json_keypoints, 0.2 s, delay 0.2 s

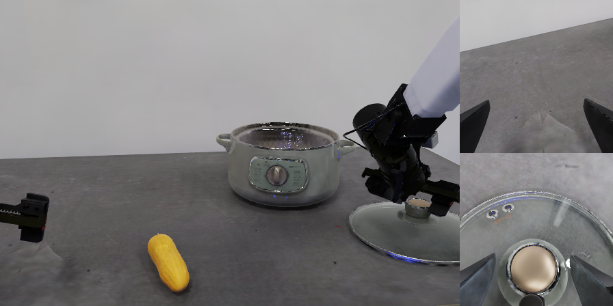R 322 -378 52, 40 -58 -72, -82 -57 0, 68. L 238 290 127, 97 -6 -24, -10 -98 -17, 88. Camera -335 34 365, 95 -10 -29, -10 -99 0
{"right": {"points": [274.7, -308.5, 138.3, 358.5, -352.7, 52.5, 286.0, -402.4, 52.4]}, "left": {"points": [122.0, 297.4, 155.0, 232.9, 237.2, 117.5, 243.9, 343.3, 136.0]}}

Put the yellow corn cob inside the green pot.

{"right": {"points": [257.1, -274.8, 184.9, 340.9, -312.1, 95.9, 272.1, -367.1, 97.8]}, "left": {"points": [122.0, 297.4, 155.0, 232.9, 237.1, 117.4, 244.0, 343.2, 135.9]}}
